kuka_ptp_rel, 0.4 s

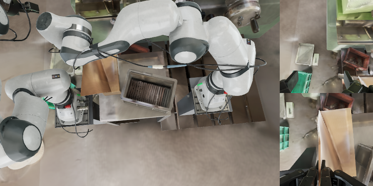R joints 70 43 12 -67 -11 104 87, 171 276 278, 4 -10 -99, -10 -99 10, 7. L joints 7 -63 5 -164 -2 128 12, 349 484 454, 46 -2 -89, -2 -100 2, 89. Camera -236 16 1126, 23 -1 -97, -9 -100 -1

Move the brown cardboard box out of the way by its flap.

R: PTP_REL {A1 0.29, A2 0.13, A3 -0.24, A4 0.33, A5 0.13, A6 -0.33, A7 0.04}
R: GRIP(0.1)
